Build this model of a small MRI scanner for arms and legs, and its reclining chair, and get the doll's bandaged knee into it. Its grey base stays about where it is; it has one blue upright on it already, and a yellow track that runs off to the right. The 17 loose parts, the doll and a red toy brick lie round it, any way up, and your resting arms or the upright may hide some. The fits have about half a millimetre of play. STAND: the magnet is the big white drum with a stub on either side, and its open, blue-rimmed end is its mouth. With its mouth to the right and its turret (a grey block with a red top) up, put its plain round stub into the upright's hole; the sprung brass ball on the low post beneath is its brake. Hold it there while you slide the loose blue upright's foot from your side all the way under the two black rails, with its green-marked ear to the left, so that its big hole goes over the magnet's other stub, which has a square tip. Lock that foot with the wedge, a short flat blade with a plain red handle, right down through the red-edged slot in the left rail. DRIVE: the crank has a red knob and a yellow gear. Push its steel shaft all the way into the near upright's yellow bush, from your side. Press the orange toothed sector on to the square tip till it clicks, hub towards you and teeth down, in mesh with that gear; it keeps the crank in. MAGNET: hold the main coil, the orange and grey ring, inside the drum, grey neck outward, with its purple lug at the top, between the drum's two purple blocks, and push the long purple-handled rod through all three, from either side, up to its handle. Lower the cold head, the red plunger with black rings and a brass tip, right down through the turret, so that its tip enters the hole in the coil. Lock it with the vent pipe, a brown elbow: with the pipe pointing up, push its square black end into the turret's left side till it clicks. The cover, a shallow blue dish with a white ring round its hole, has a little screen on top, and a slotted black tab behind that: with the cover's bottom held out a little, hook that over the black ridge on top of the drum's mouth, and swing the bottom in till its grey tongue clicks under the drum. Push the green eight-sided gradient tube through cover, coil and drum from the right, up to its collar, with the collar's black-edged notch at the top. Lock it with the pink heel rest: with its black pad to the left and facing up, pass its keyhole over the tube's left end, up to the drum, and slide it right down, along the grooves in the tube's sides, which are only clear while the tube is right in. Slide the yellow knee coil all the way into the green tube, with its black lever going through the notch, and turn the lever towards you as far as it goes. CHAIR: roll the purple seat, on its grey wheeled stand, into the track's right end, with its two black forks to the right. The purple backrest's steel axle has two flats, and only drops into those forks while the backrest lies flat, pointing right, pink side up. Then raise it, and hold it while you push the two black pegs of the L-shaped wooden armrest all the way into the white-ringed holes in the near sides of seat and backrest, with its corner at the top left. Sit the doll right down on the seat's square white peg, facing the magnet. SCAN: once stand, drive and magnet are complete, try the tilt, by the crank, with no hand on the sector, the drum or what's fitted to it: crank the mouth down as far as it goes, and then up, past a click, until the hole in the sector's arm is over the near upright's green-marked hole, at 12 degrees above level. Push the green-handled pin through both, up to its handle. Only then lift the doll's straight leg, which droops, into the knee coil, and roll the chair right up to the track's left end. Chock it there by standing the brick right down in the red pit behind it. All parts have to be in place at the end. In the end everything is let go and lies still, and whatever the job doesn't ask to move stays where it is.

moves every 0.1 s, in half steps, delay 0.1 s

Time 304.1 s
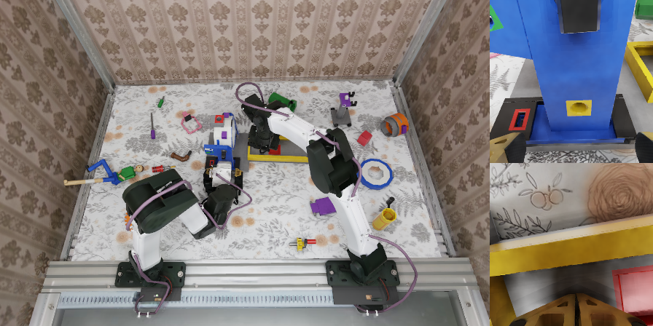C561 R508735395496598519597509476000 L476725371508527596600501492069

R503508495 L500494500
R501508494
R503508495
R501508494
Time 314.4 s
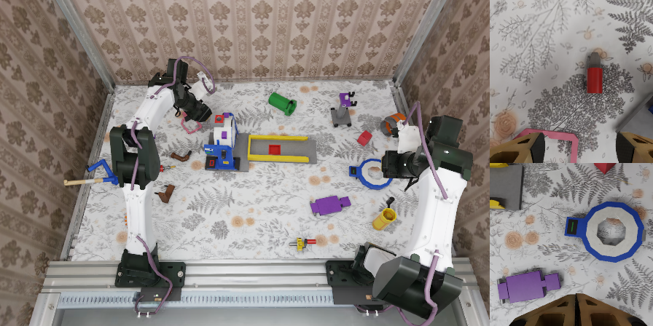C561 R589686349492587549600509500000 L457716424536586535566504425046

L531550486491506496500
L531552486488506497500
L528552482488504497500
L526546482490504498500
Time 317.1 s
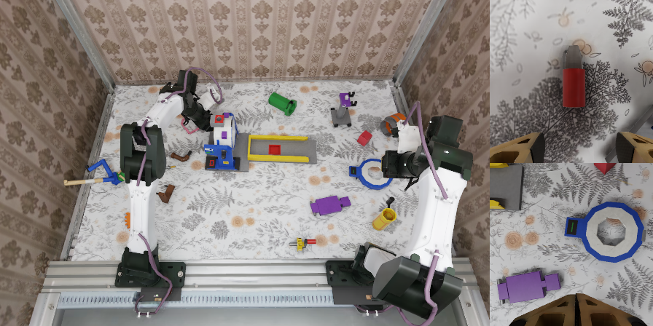C561 R589686350492587549600509500000 L462730423538588527564497423045

L520498523510504498500
L518494522510502498500
L517498519507502499500
L516504517
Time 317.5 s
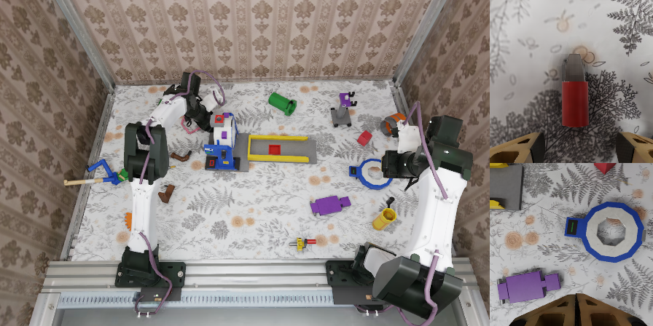C561 R589686350492587549600509500000 L464733424538588528563498422045

L515506516
L513504515
L512500517505500498500
L512496517507500499500
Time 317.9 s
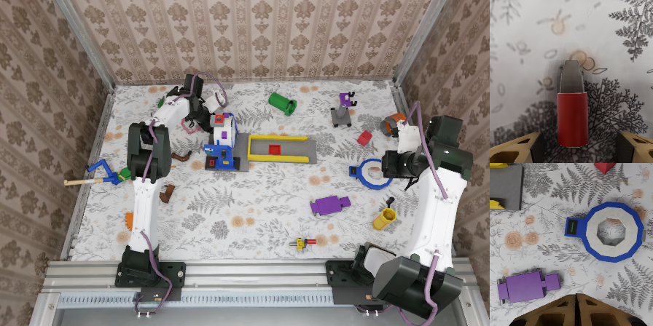C561 R589686350492587549600509500000 L465736425538588527562497422045

L511494514
L508494511
L507494508
L506494507
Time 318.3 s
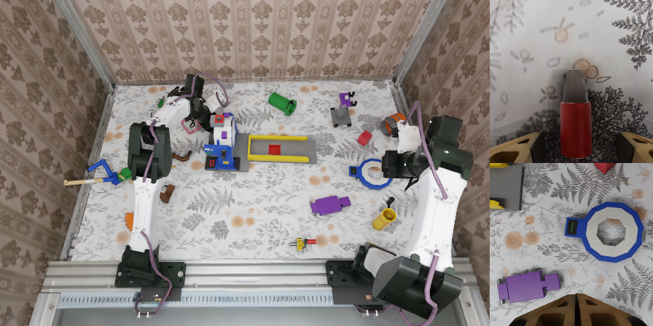C561 R589686350492587549600509500000 L466736426539587529563498422045

L506494507
L504494506
L500496504
L496496503
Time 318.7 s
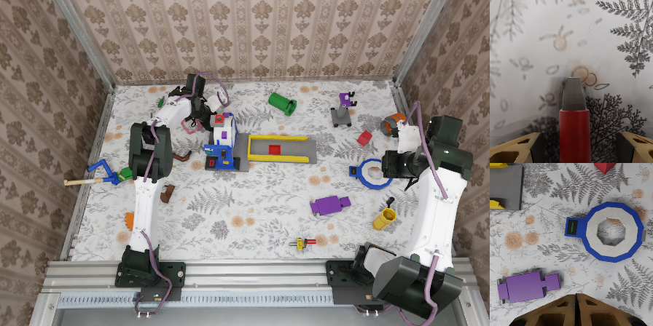C561 R589686350492587549600509500000 L467736427539587529562498422045

L496498503
L496498503
L496498503
hold
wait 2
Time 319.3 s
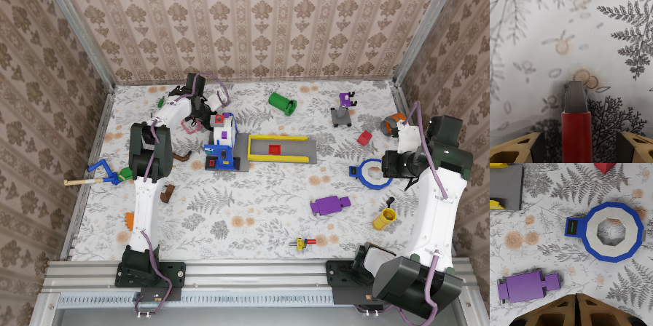C561 R589686350492587549600509500000 L467735427539587530562499422045

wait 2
L498502499498500499460
L498502499498500499460
L499502497498500499478
L498502495498500499485
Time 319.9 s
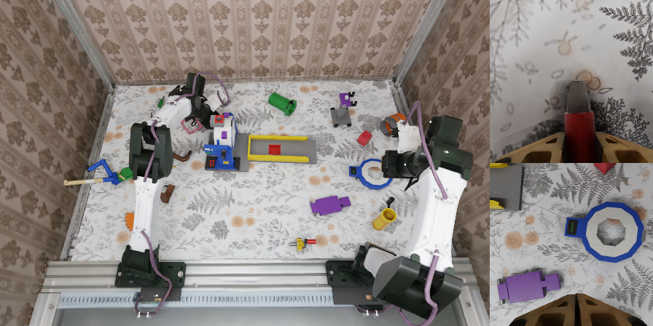C561 R589686350492587549600509500000 L467735428539587530562499422017

L500502496498500499485
L500502496498500499485
L500502496
L500502496
L500502496
L500502496
L500502496
L500502496
L502502496
L502502496
L502502496
L500502496
L500502496
L500502496
L502502496
L500474496
L500448496
L488422492497498488490
L476396491499496475490
L459360487501494461490
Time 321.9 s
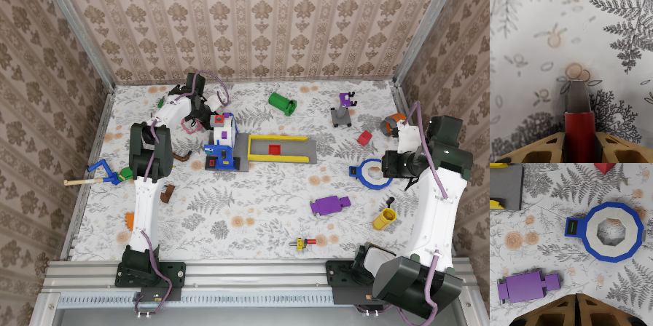C561 R589686350492587549600509500000 L467735425542587525562492422017

L460364496506494468490
L455342488509494462490
L450344470506496463490
L436346448503494461490
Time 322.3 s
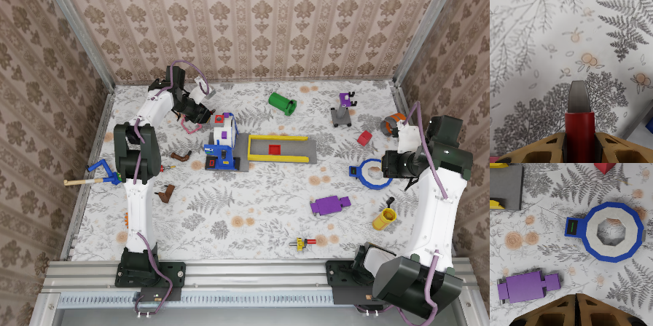C561 R589686350492587549600509500000 L459722424552581527565483426017

L454374458504496473490
L454392458506496483490
L460408454505498489490
L455416441503500493490
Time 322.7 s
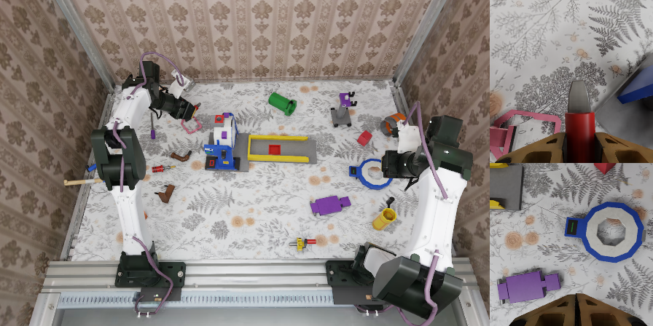C561 R589686350492587549600509500000 L448709419560574529566474430017

L462420453505500494490
L452422451509500500490
L451430439509502504490
L449436425507504508490
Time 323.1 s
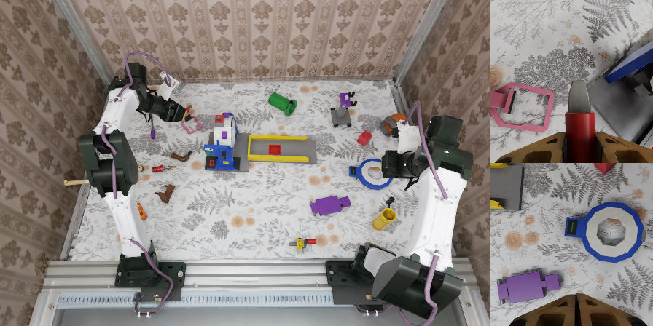C561 R589686350492587549600509500000 L441704411561574528568470433016

L459438441507504508490
L462448435507506512490
L467462425505510518490
L465472406502512523490
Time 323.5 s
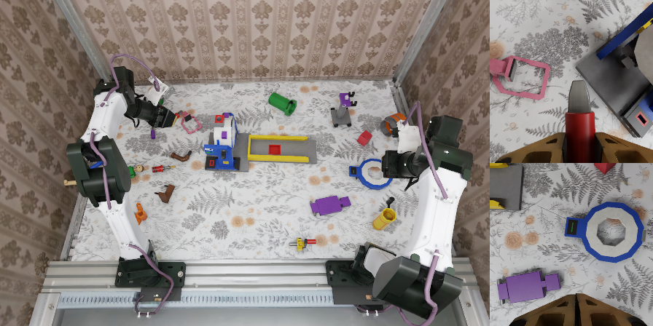C561 R589686350492587549600509500000 L436700403559576528568471433016

L466470426505510522490
L476478424506516525490
L487490421505524527490
L495502407501530529490
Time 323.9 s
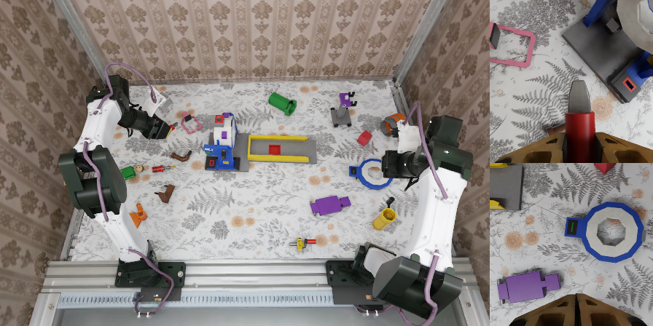C561 R589686350492587549600509500000 L433701391555580523566475430016

L508506409504536529490
L521510415507542528490
L525506430509540524490
L534510438510544520490
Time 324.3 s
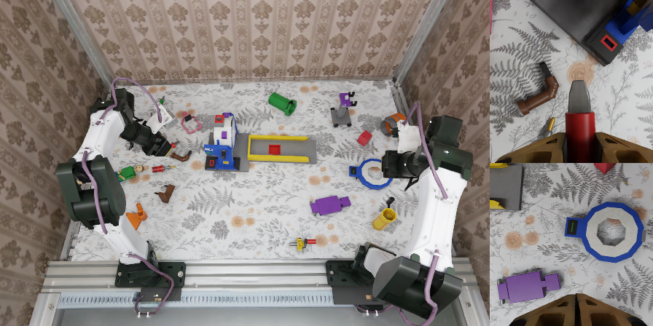C561 R589686350492587549600509500000 L435706378549586513557479421016

L538512443512544517490
L536508453514540513490
L540508462519542511490
L544510468523544508490
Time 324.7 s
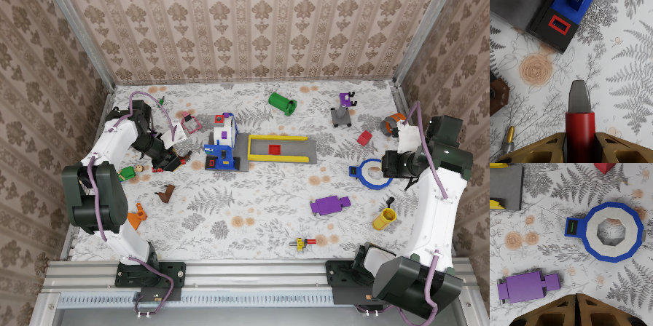C561 R589686350492587549600509500000 L443712368547588501542479411016

L539506474521540508490
L546508473522542506490
L548510474523542502490
L539504479523534502490
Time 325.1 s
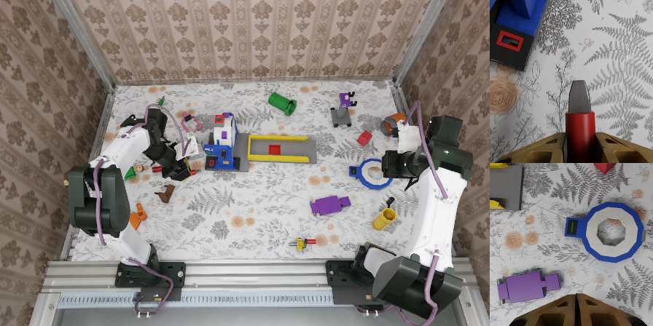C561 R589686350492587549600509500000 L451717361546589495524482405016

L540502481522534500490
L542502482523536498490
L550506475523540498490
L550506469522540495490
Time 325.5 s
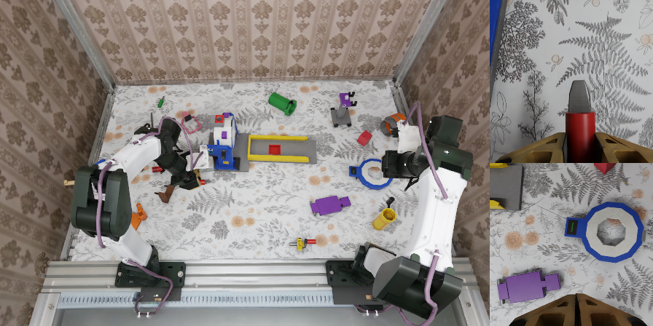C561 R589686350492587549600509500000 L458722355545589490507485401016

L546502473521536492490
L543498479521532492490
L542496482520530490490
L540494481519530489490
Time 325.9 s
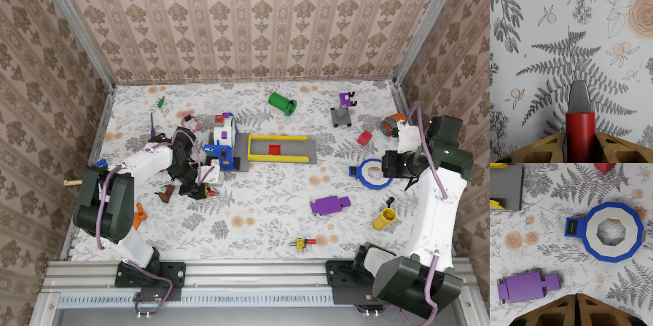C561 R589686350492587549600509500000 L464726348544589485491488401016

L537490482519526489490
L537488482517526488490
L535488483515524487490
L532486484515522487490
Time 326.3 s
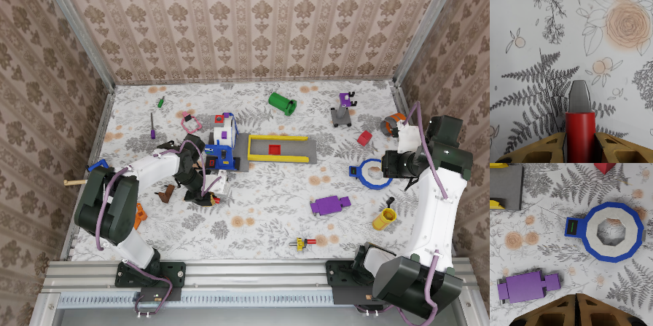C561 R589686350492587549600509500000 L469730343544588482478491403016

L529488485514520489490
L529486485512520488490
L524492491512516488490
L519500498511512490490
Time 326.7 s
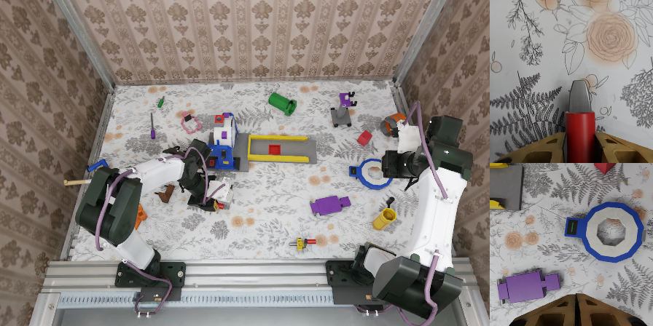C561 R589686350492587549600509500000 L471731340544588480471493405016

L515504501511510490490
L515502505511510492490
L514502507508508493490
L513504506508508493490
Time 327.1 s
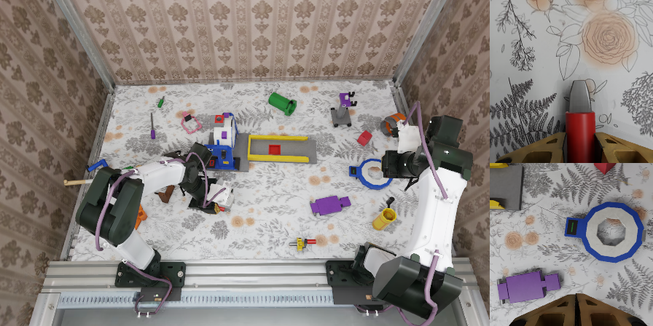C561 R589686350492587549600509500000 L472734339545587482469496405016

L513506502505506494490
L510510498503506495490
L511510501503506495490
L511506501502506496490
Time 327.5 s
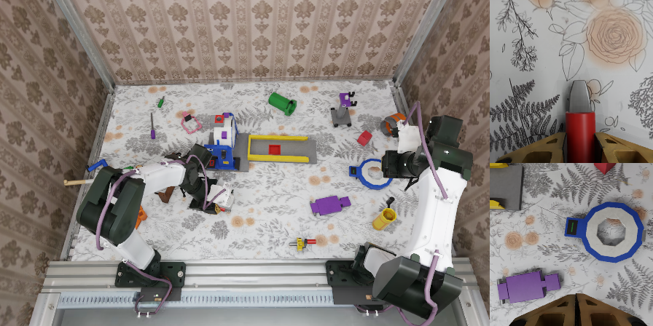C561 R589686350492587549600509500000 L472735340546587483469498405016

L508502502502506496490
L506502501503506499490
L504502500503506499490
L504502500503506499490
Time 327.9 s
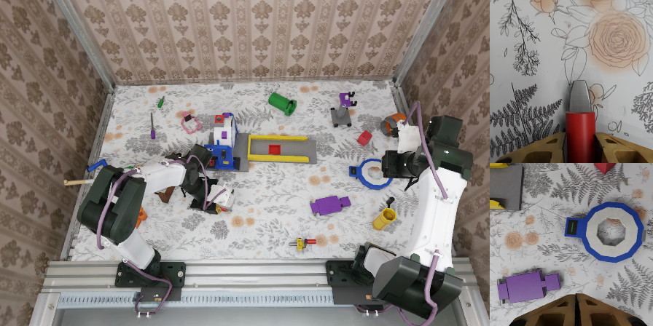C561 R589686350492587549600509500000 L473735340547586483469498405016

L504502500503506499490
L504502500
hold
hold
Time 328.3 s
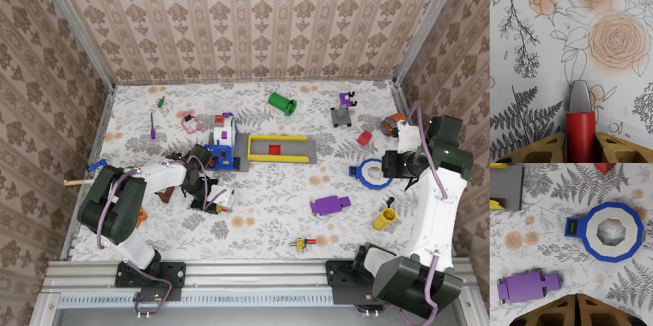C561 R589686350492587549600509500000 L473735340547586483467499406016

hold
hold
L500502500499500502514
L500502500499500502512
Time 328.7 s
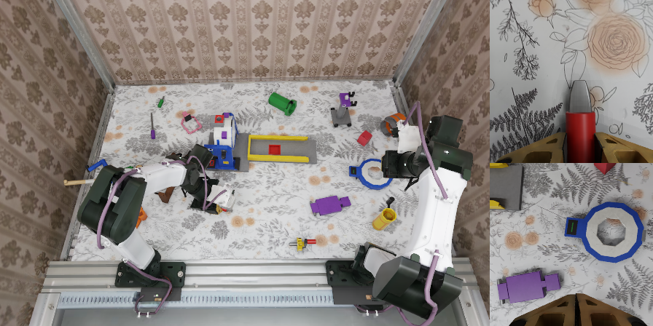C561 R589686350492587549600509500000 L474735340547586483466500406017

L500502500499500502510
L498496504
L498496504
L498496504
L492488507
L487480509
L484474510
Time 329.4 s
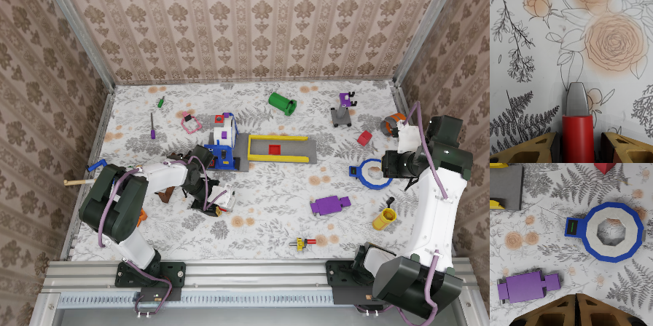C561 R589686350492587549600509500000 L474736339547586481466498406027

L482466509
L479460512
L476454513
L469440514
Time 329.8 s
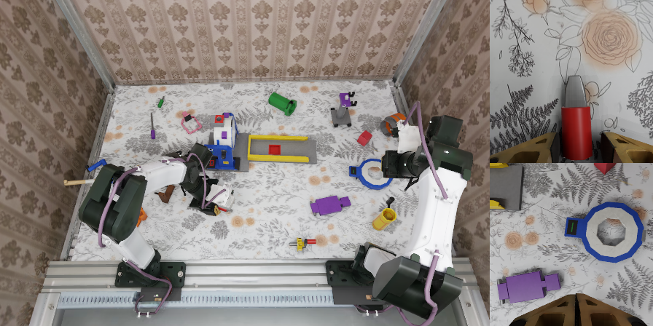C561 R589686350492587549600509500000 L472735340546587480465497406027

L465426514
L471436510
L479454501
L487470494
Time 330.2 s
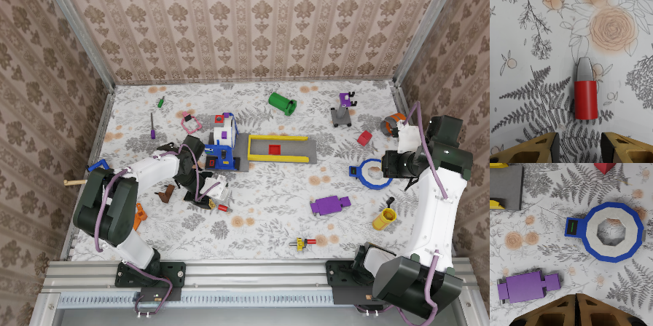C561 R589686350492587549600509500000 L469728343546587482465499406027

L489476495
L492476498
L493476501
L494478504
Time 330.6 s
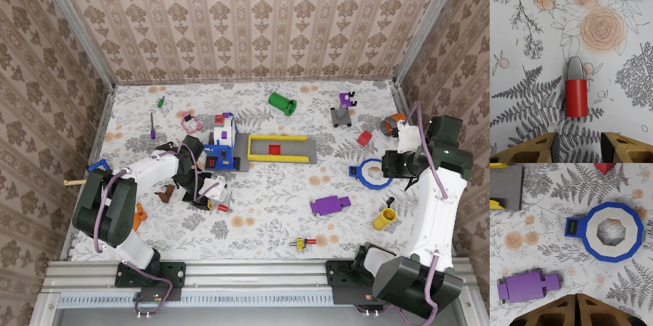C561 R589686350492587549600509500000 L468728341546587480465497406027

L496484505
L499492502
hold
hold
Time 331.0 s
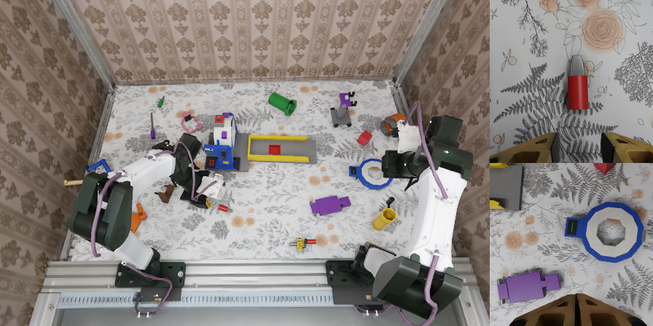C561 R589686350492587549600509500000 L468725342546587482466499406027

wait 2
L502488501496490500500
L502476501492482503500
L502462501485470504500
L501454498479462508500
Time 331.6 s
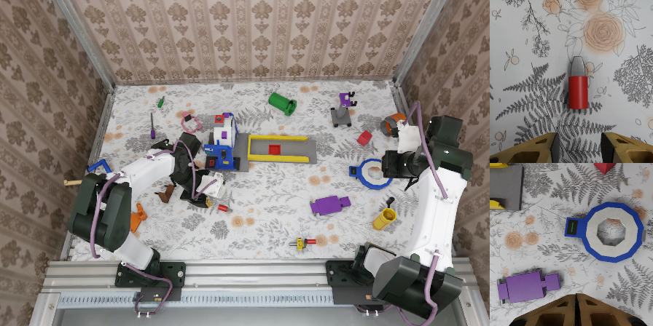C561 R589686350492587549600509500000 L468723342547587483469498405027

L498454495472454509505
L497456492466450511505
L496460489466448511505
L496462489466446511500
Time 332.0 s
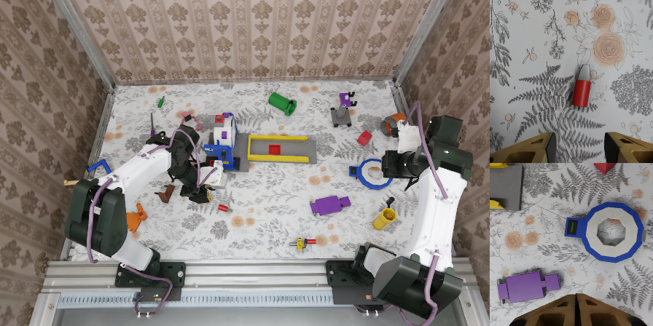C561 R589686350492587549600509500000 L468714343547587484491486401032

L496466489466446511500
L497468492466446511500
L496472494466446511500
L498476495466446511500
